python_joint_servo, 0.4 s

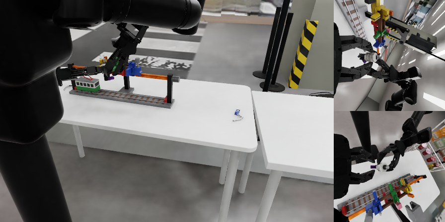R joints -74 -41 76 -99 -63 70 36, 440 -55 197, -8 50 -86, 91 -33 -27, 29. L joints -21 45 -62 -98 68 -12 -20, 456 -17 208, 48 -88 3, -81 -42 41, 35. Camera -420 -484 559, 84 19 -50, 22 -98 1
right.servo_j([-1.293, -0.708, 1.329, -1.734, -1.096, 1.218, 0.629])
right.gripper.move(0.029)
left.servo_j([-0.365, 0.785, -1.080, -1.708, 1.189, -0.211, -0.357])
left.gripper.move(0.035)

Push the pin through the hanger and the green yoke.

right.servo_j([-1.293, -0.710, 1.334, -1.734, -1.093, 1.218, 0.631])
right.gripper.move(0.030)
left.servo_j([-0.367, 0.787, -1.081, -1.711, 1.189, -0.209, -0.355])
left.gripper.move(0.000)
